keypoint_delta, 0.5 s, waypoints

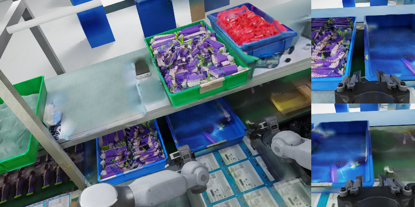R 239 950 772, -20 57 79, 97 1 24, 37. L -91 954 696, -19 58 79, 97 0 23, 38. Camera 1096, -15 66 73, 98 22 0

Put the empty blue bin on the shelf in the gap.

R483534580499499502508499502 L480534582504499501496500498
